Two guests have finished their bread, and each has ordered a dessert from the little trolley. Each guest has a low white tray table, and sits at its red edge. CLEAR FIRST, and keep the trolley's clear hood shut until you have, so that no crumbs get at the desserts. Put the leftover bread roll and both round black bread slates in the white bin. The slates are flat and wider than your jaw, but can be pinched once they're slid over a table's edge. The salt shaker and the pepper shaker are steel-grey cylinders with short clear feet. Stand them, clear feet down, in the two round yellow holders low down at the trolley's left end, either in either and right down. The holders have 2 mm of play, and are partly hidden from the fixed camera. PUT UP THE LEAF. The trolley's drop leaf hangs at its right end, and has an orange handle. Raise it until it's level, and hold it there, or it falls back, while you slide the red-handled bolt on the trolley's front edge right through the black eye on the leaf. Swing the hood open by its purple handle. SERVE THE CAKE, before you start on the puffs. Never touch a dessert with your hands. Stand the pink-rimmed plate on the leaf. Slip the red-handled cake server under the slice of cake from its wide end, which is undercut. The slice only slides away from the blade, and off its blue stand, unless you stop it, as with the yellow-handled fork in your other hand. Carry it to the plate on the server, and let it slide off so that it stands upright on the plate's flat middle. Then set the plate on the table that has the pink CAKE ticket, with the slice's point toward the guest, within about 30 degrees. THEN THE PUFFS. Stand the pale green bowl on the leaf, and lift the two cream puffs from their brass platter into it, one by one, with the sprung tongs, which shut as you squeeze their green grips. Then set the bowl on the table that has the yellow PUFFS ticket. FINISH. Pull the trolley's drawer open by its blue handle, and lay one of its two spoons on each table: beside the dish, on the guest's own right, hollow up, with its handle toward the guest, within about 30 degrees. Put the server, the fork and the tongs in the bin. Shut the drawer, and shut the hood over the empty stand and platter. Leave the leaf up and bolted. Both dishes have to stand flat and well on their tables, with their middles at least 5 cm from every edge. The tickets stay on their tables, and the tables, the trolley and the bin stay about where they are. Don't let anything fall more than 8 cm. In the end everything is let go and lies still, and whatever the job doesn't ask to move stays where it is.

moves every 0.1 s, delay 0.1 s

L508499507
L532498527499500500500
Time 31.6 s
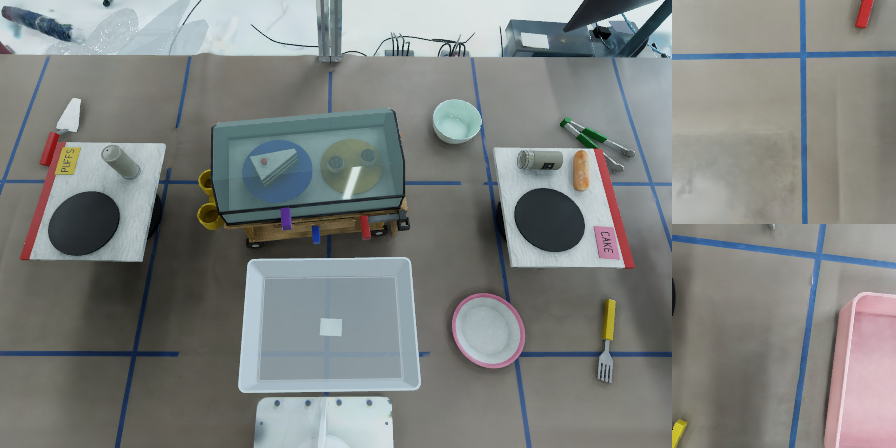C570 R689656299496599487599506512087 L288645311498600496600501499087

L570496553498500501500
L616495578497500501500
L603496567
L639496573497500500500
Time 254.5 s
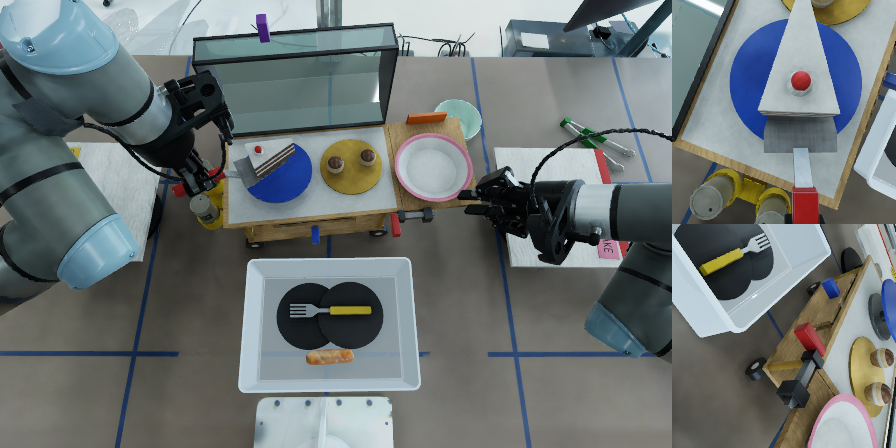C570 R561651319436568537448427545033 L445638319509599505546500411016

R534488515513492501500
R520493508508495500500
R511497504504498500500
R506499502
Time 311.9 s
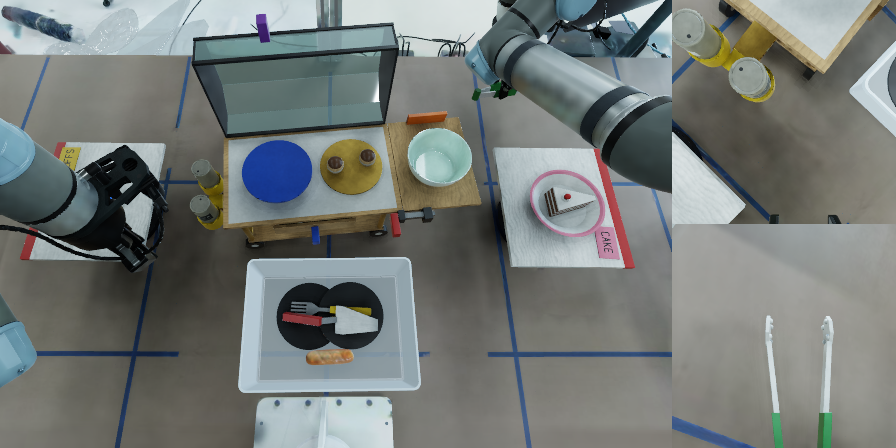C570 R596683404520596480541473413034 L420645291500600500570500429036

R410454458487446508500
R416450450487446507500
R423447443487447507500
R431445438487448507500
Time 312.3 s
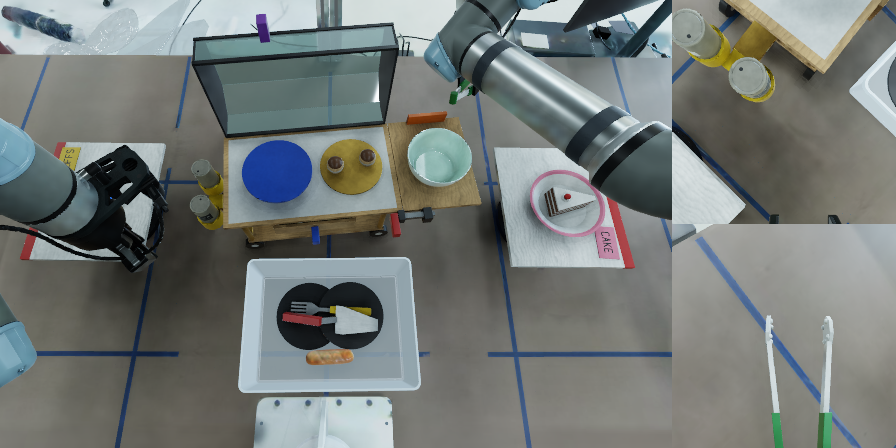C570 R571670395523595480580470448034 L420645291500600500570500429036

R439444433487450506500
R447444430487451506500
R455445429488454505500
R463446428488456505500
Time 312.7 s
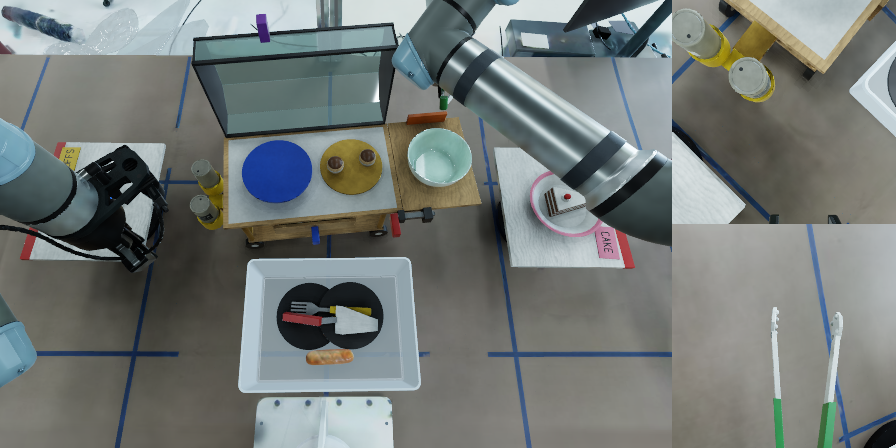C570 R558658382526595480594471483035 L420645291500600500570500429036

R471449430489459505500
R477452433490462504500
R483456437491465504500
R488460442492469503500
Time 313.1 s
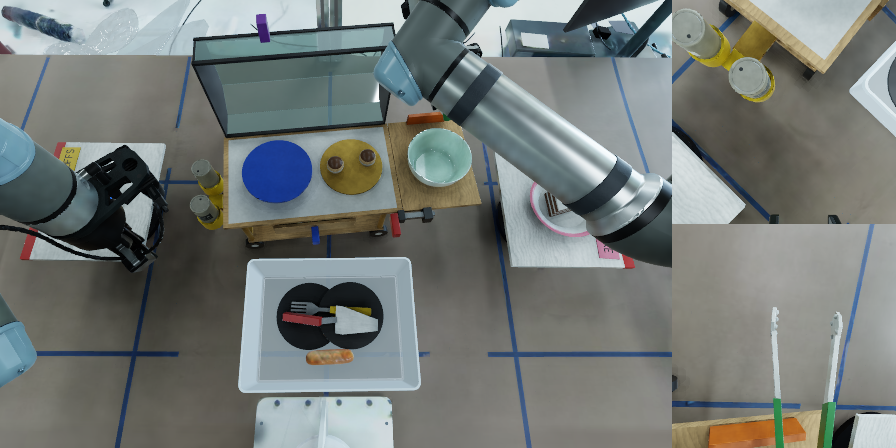C570 R550646366529594481595475518035 L420645291500600500570500429036

R492465449493473503500
R495471456494477502500
R497477465495482502500
R498484474496487501500
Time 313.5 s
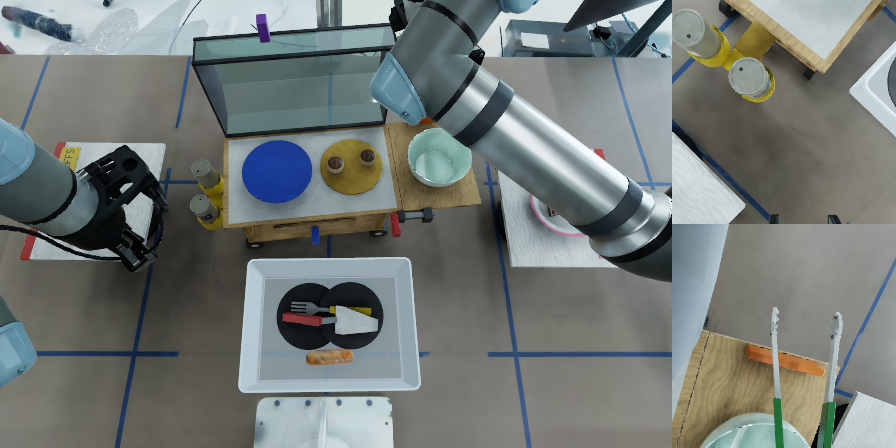C570 R548637353531594483588479541035 L420645291500600500570500429036

R498490483497492501500
R498495489498495500500
R499498494
R499499496
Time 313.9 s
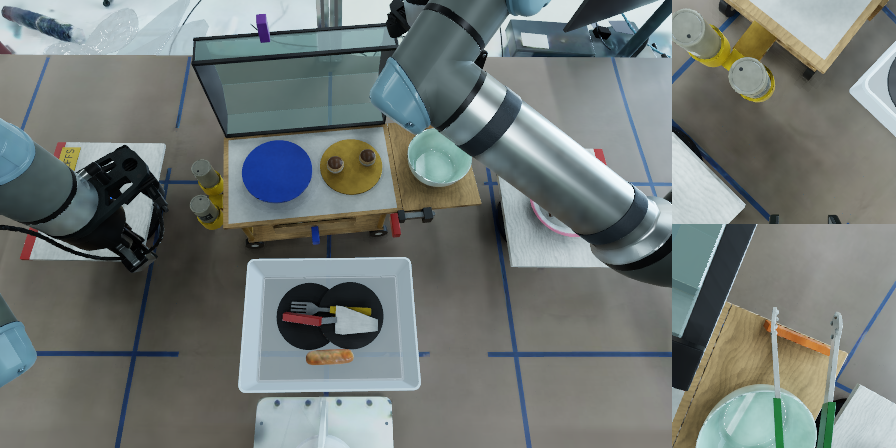C570 R548634349531593483585480549035 L420645291500600500570500429036

R499500497
R499500498
R499500498
hold
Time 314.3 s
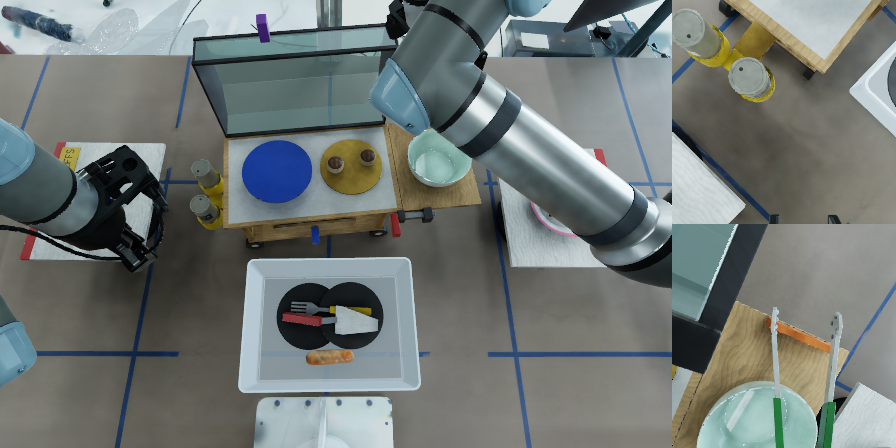C570 R548633348532593483584480550035 L420645291500600500570500429036

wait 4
R498500499500498501500
R494501496498491501500
R488501491496481502500
R481502485493470503500
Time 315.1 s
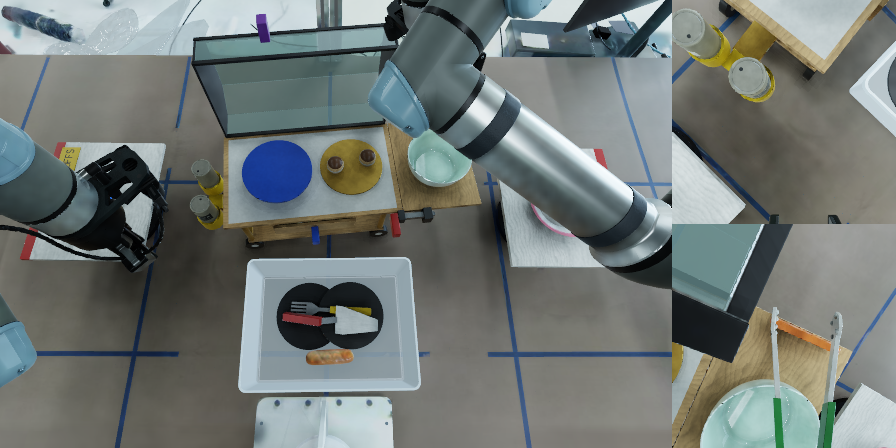C570 R547633347532593483583481553035 L420645291500600500570500429036

R475501481490460504500
R470501478488453505500
R468500477487450505500
R468500477488451504500
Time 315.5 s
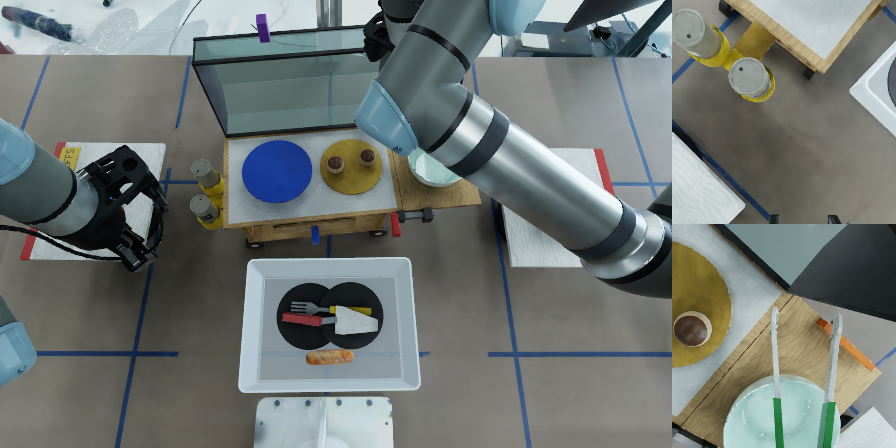C570 R542634343534593486564488576035 L420645291500600500570500429036

R471500480489457504500
R477500484492467503500
R485499489495478502500
R491499494497487501500
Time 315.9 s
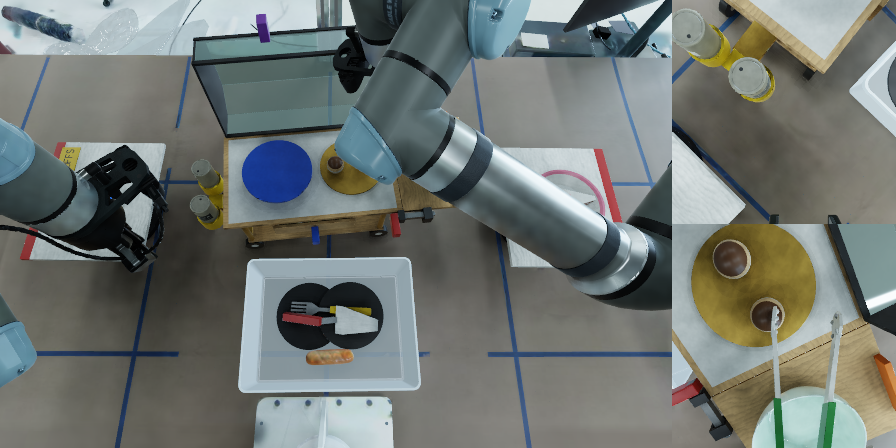C570 R534634338535593490531499595035 L420645291500600500570500429036

R495499497499493501500
R497499499499496500500
R498499499
hold
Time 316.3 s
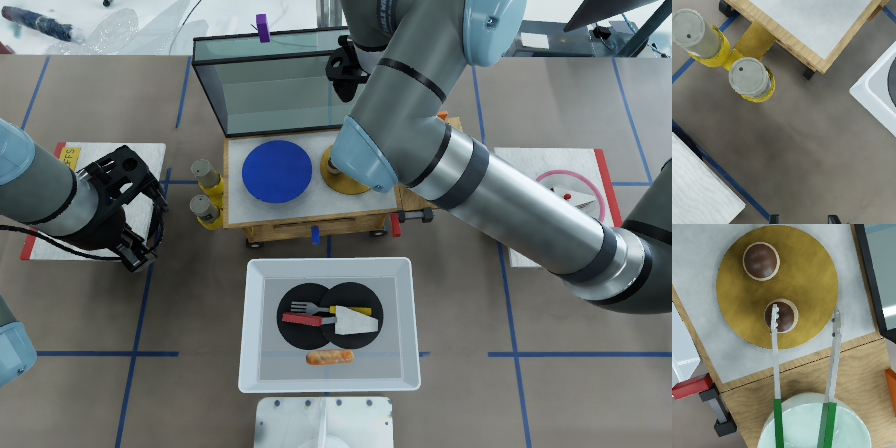C570 R533634337535593491525500597035 L420645291500600500570500429036

hold
hold
hold
hold
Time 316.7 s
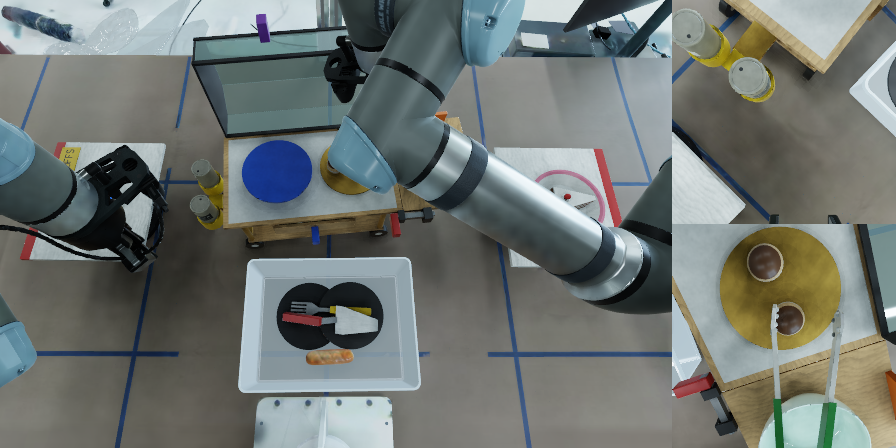C570 R533634337535593491524500597035 L420645291500600500570500429036

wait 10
R500501500
R500501498499499500500
R500501497499498500500
R500501496498497500500
R500501495498497500500
R500501495497496500500
R500501495498497500500
R500501496498497500500
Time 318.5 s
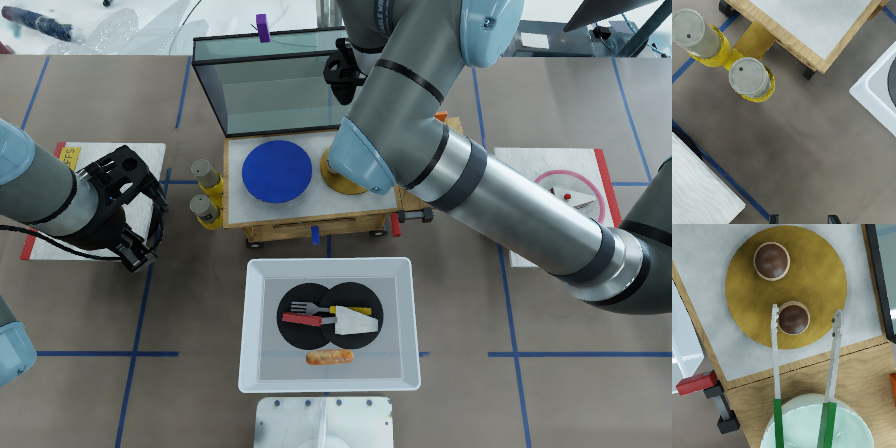C570 R533634336535593491522502598035 L420645291500600500570500429036

R500500497
R500500498
hold
hold
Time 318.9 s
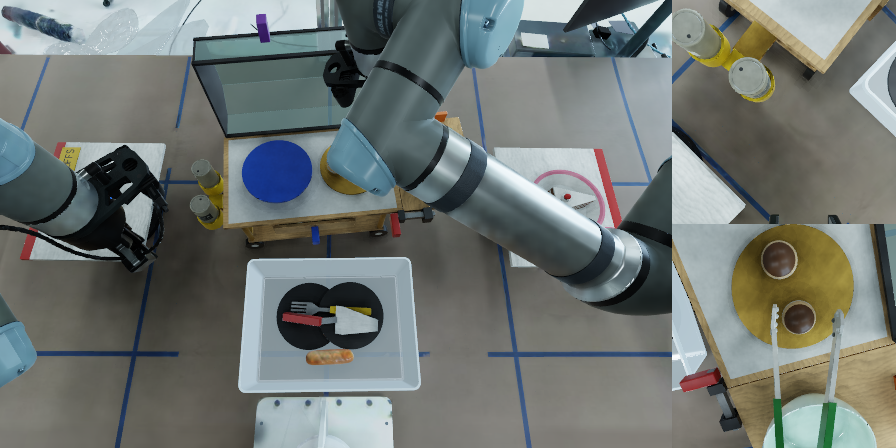C570 R533634336536593490520503598035 L420645291500600500570500429036

hold
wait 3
R500504500
R500507500
R500510500
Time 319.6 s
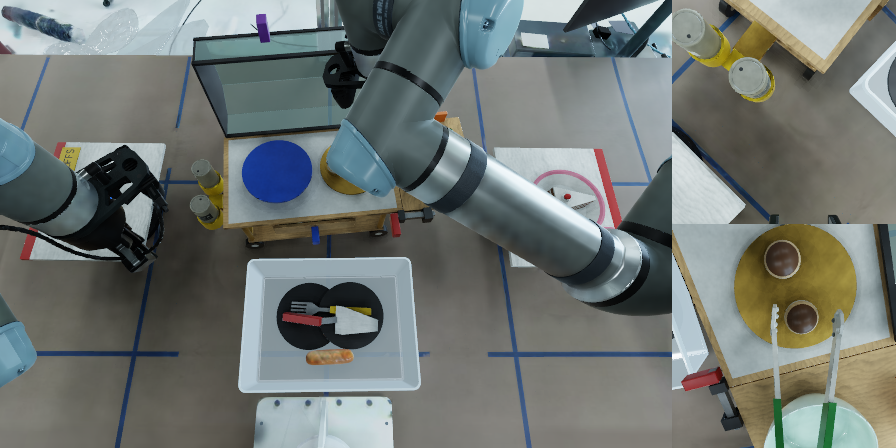C570 R533634335536593490520503598035 L420645291500600500570500429036

R501513500
R501514501
R501515501
R501515501
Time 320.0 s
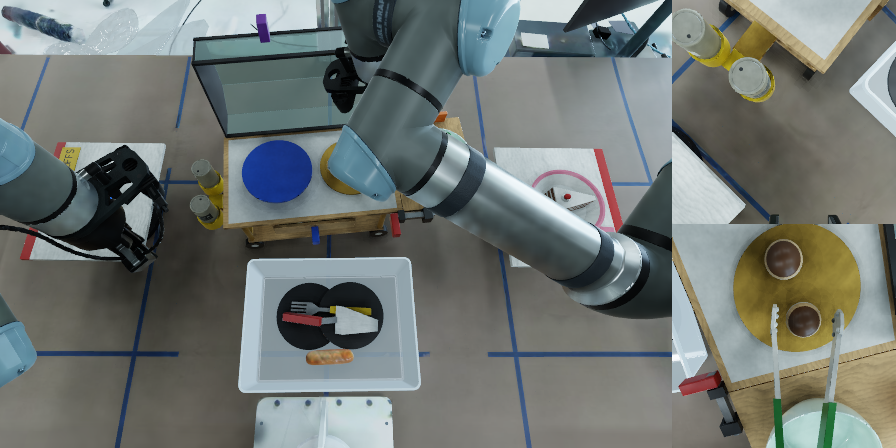C570 R533637335535593490520503598035 L420645291500600500570500429036

R501515501
R501515501
R501515501
R501511501
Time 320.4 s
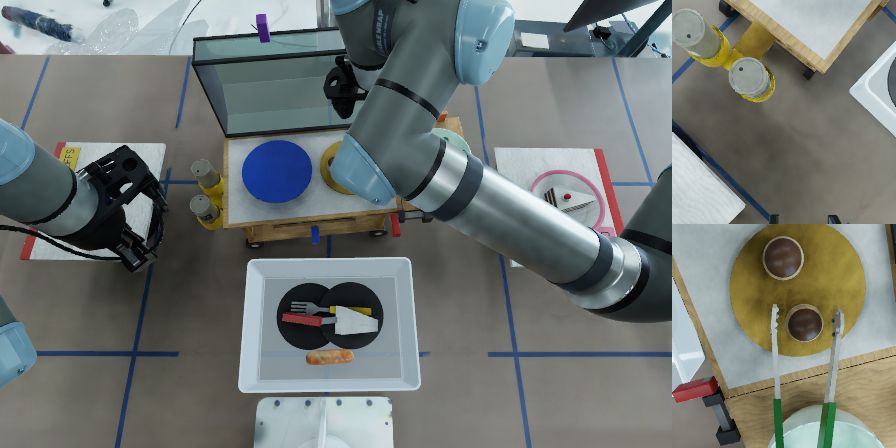C570 R533641335535593490520503598035 L420645291500600500570500429036

R500508501
R500505501
R500503501
R501502500500501500491
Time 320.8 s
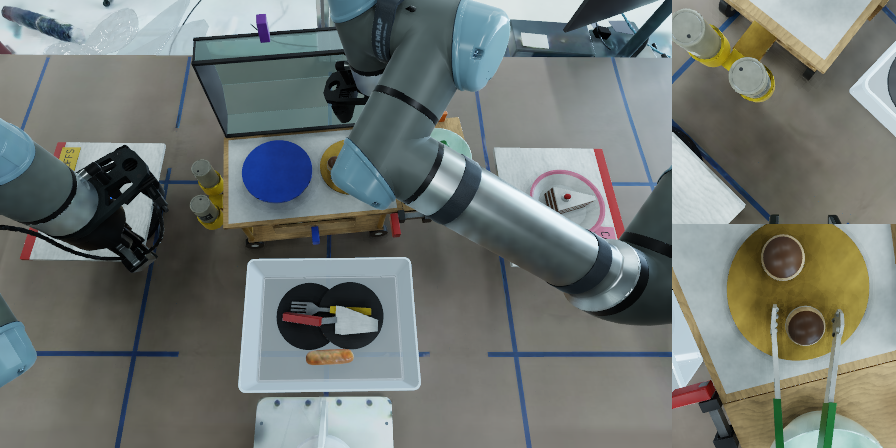C570 R533642335535593490520503598035 L420645291500600500570500429036

R501501500500501500491
R501501500500501500491
hold
hold
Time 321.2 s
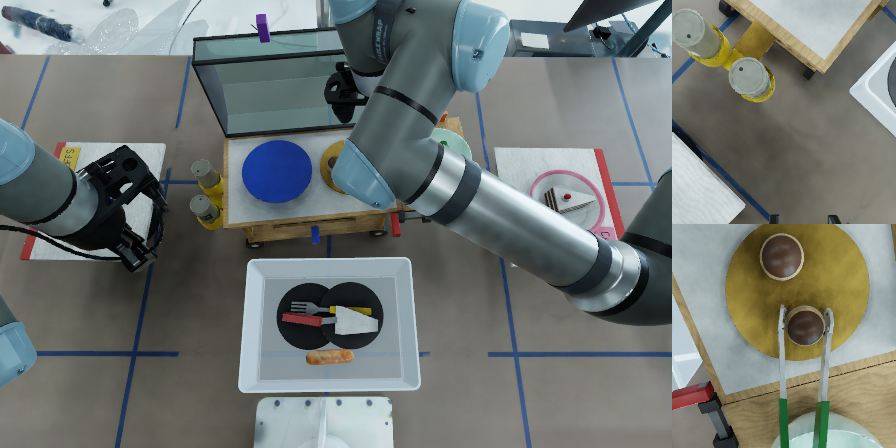C570 R533643335535593490520503598028 L420645291500600500570500429036

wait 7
R500493501
R500487501
R500482501
R498477500
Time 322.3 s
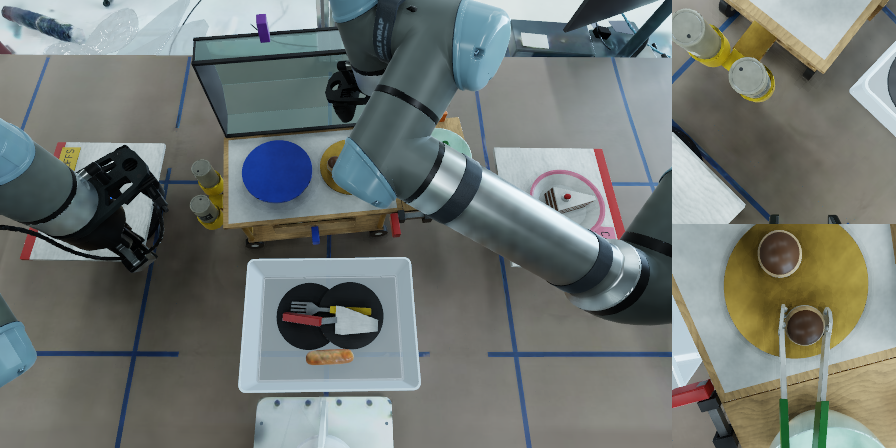C570 R534642335536593489521503598027 L420645291500600500570500429036

R498476500
R498475500
R498474500
R498474500
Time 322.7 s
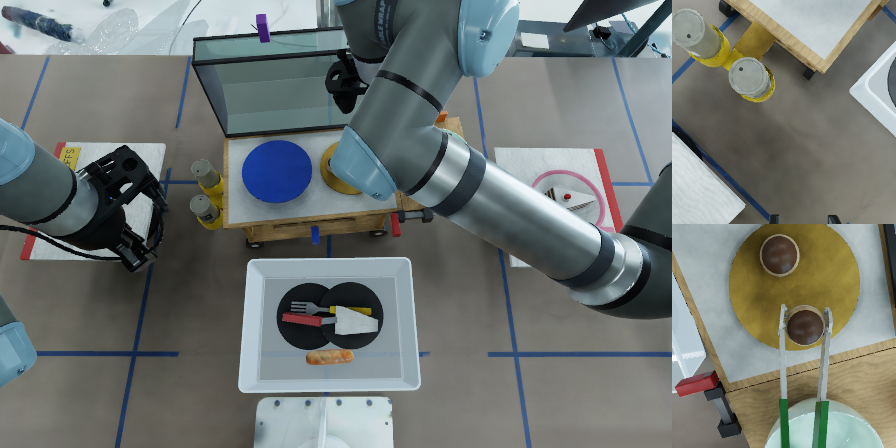C570 R534636335536593489521503598027 L420645291500600500570500429036

R498473500
R498474499
R498480499
R498486499
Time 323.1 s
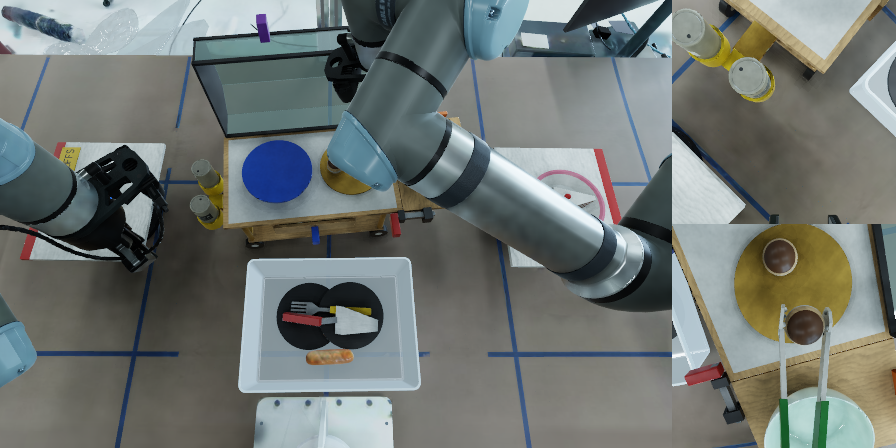C570 R534631335536593489521503598027 L420645291500600500570500429036

R498492500
R498495500
R498497500
hold
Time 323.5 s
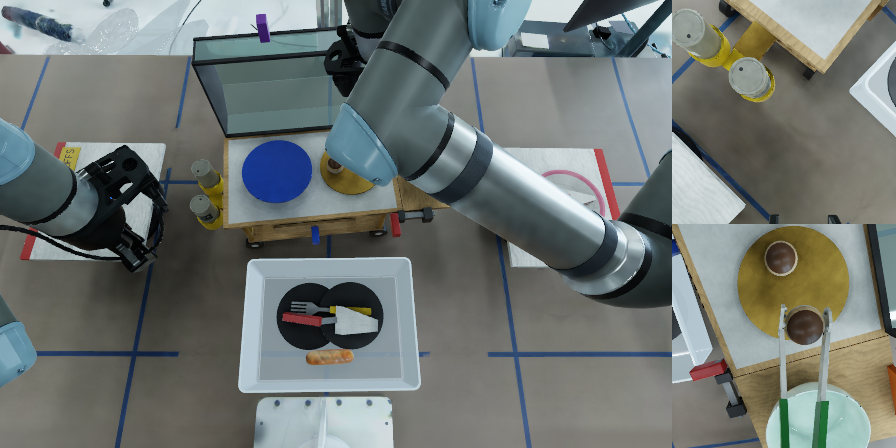C570 R533628335535593489521503598027 L420645291500600500570500429036

hold
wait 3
R532501504500499498500
R591497506498498494500
R622494505497498492500
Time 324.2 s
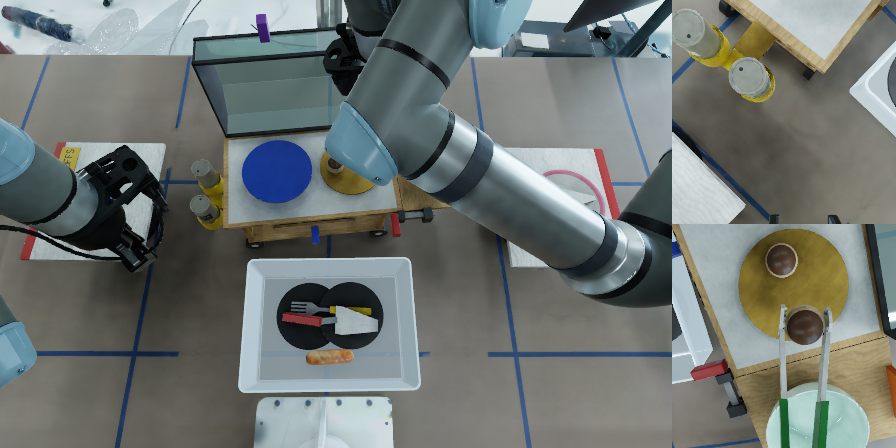C570 R536628336536593490520503598027 L420645291500600500570500429036

R609494504497499493500
R579495501498499495500
R546497499
R524498499
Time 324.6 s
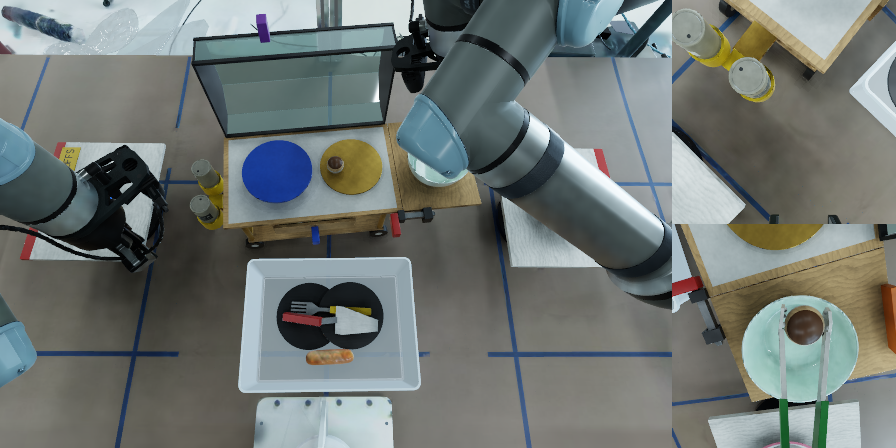C570 R561626337541591488519504598027 L420645291500600500570500429036

R512499500
R507500500
R504500500
hold
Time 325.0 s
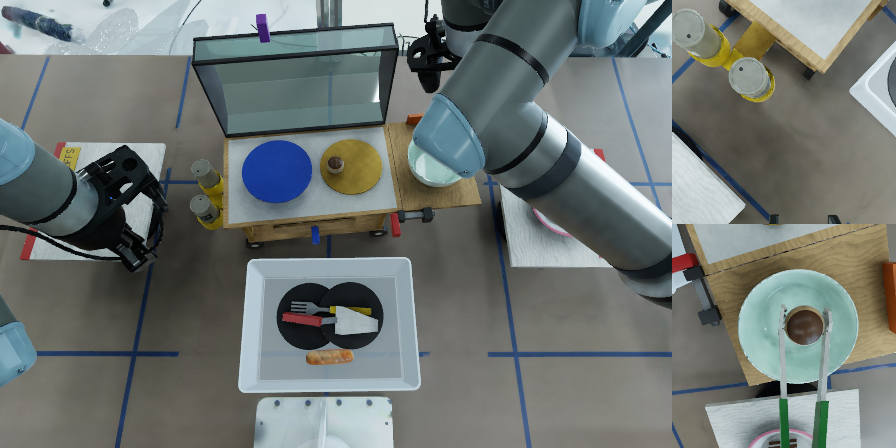C570 R564626337541590488519504598027 L420645291500600500570500429036

hold
hold
hold
hold
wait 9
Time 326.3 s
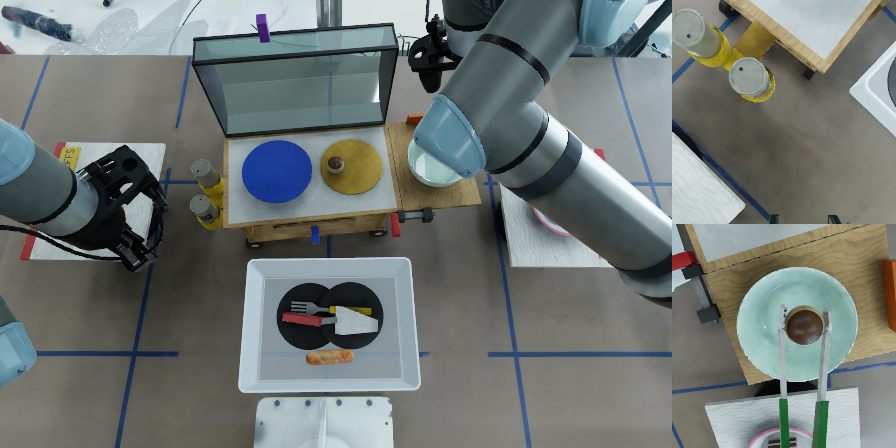C570 R564626337541590488519504598027 L420645291500600500570500429036

R500506499
R500512499
R500518498
R501522497
R501520498
R502520498
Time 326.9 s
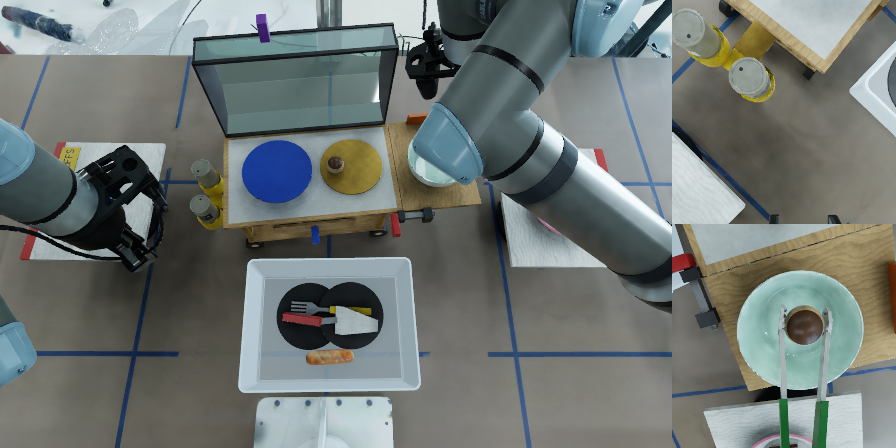C570 R563630336541590488518504598027 L420645291500600500570500429036

R502521498
R502520499
R502520499
R502518500
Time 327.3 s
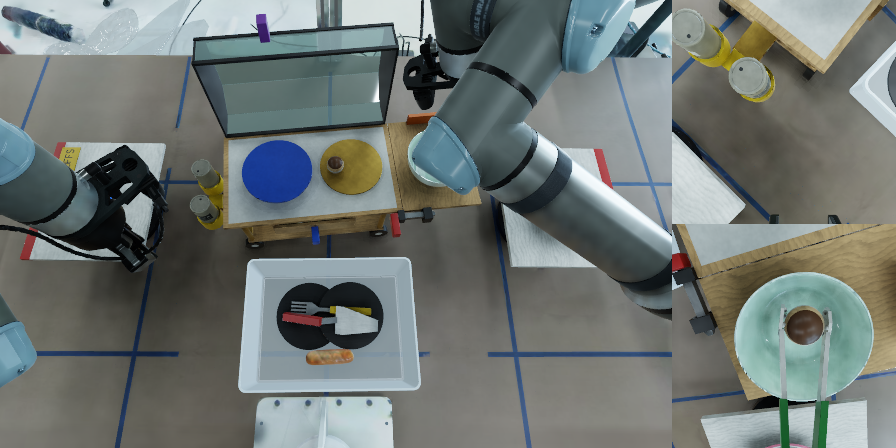C570 R563635336541590488519504598027 L420645291500600500570500429036

R502517500
R502516500
R502515500
R502511500
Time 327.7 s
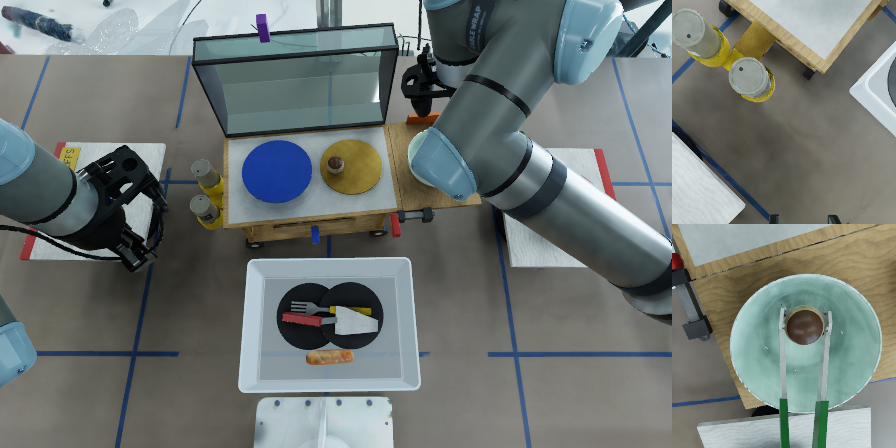C570 R563638336541590488519504598027 L420645291500600500570500429036

R502508500
R502505500500501500506
R502503500500501500506
R502502500500500500506
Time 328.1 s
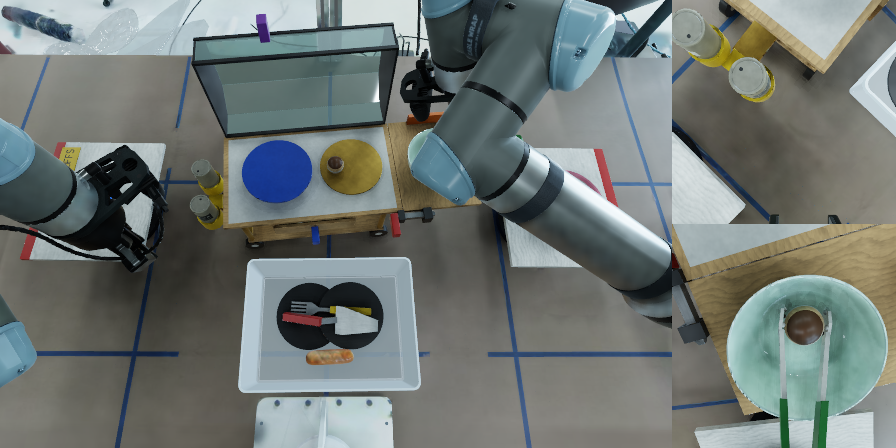C570 R563640336541590488519504598027 L420645291500600500570500429036

R501500500500500500506
hold
hold
hold
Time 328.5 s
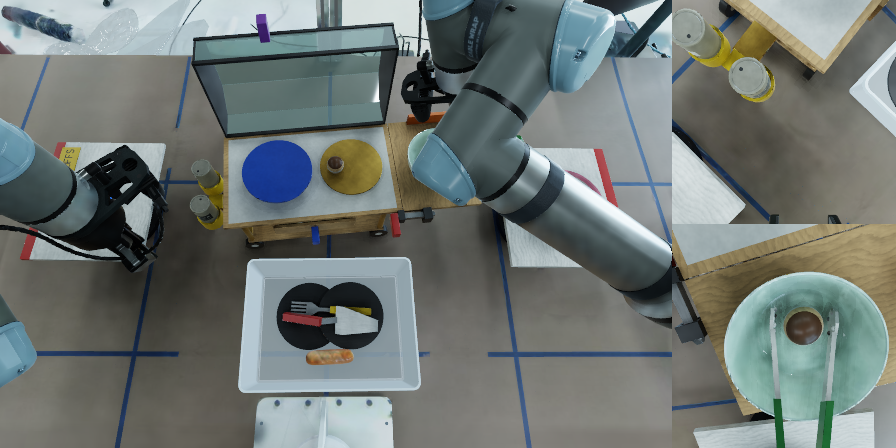C570 R564641335541590488519504598033 L420645291500600500570500429036

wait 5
R499494501
R500488501
R500482501
R501479501
R501478500
R501477500
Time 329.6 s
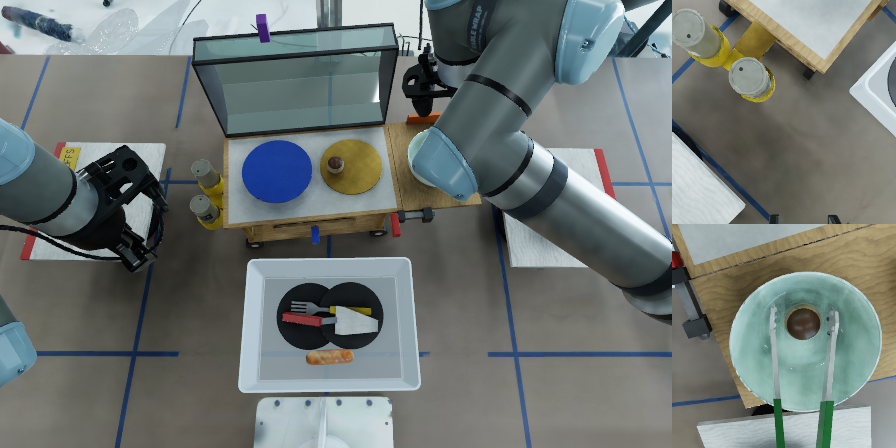C570 R564636336541590488519504598033 L420645291500600500570500429036

R500476500
R500476500
R500475500
R501476500
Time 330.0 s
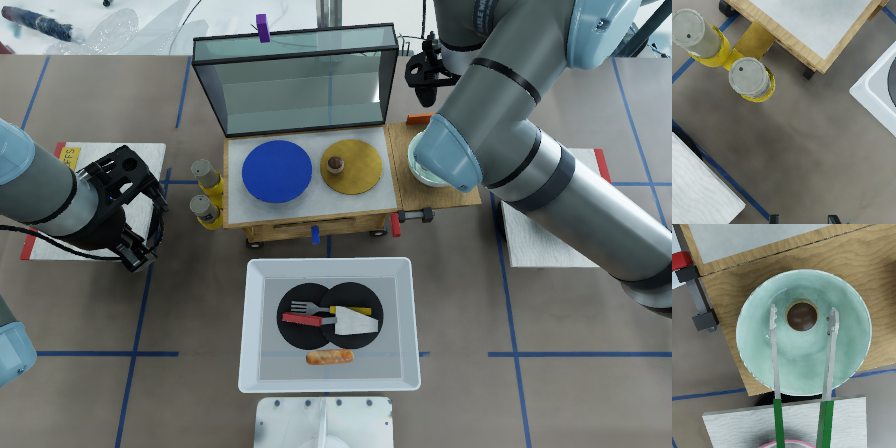C570 R563631335541590488519504598033 L420645291500600500570500429036

R501482501
R501488501
R501493501
R500497500
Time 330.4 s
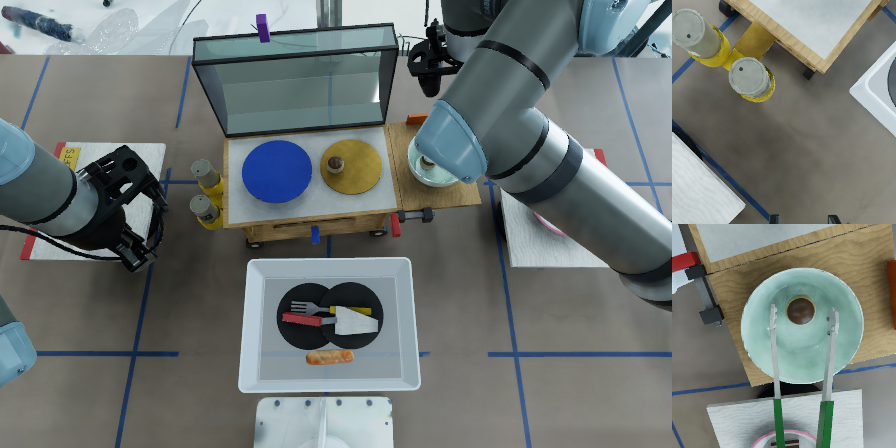C570 R564627336541590488519504598033 L420645291500600500570500429036

hold
hold
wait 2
R473506502501501501500
R413515501502501503500
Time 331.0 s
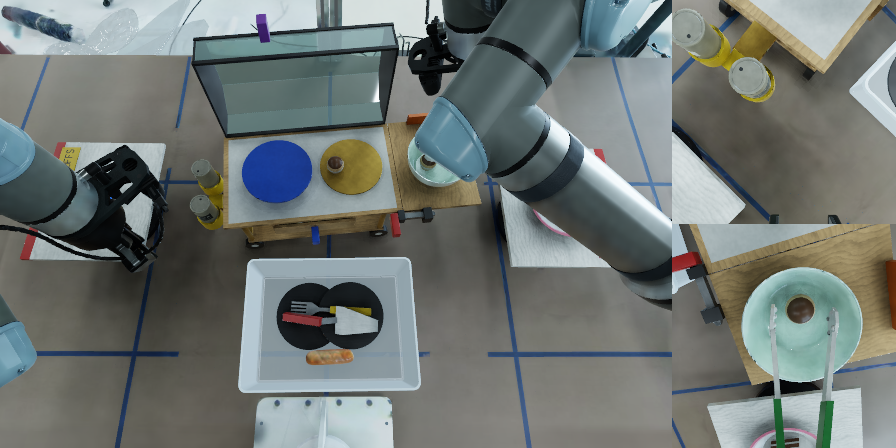C570 R563626336541590488519504598033 L420645291500600500570500429036

R352524494503502506500
R364522493502501505500
R395516492502501504500
R409513488501501504500
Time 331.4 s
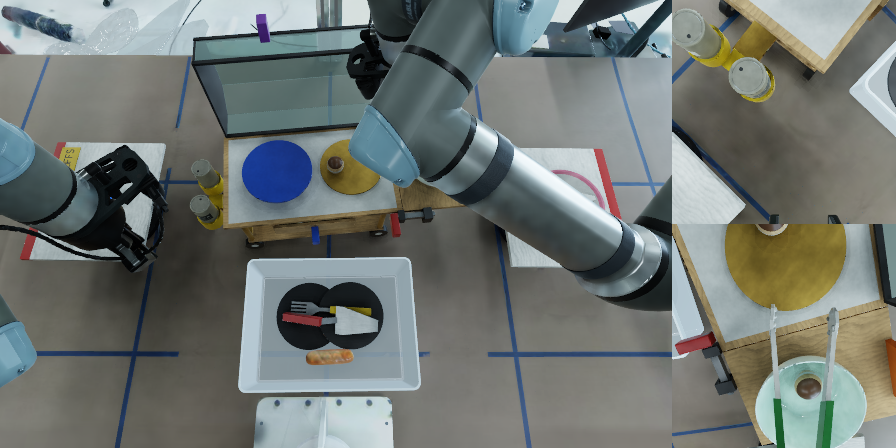C570 R538630336538592490520503598033 L420645291500600500570500429036

R439509490
R458506492
R475504495
R487503497
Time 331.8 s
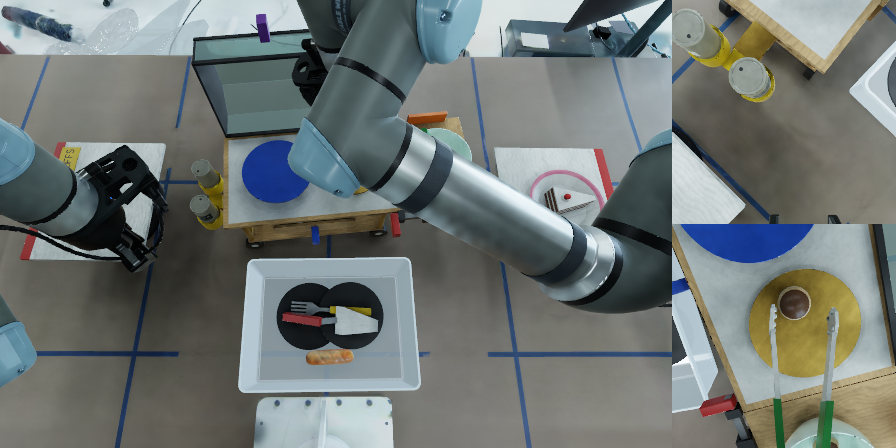C570 R522632334535593490521503598033 L420645291500600500570500429036

R493502498
R496502498
R498502499
hold
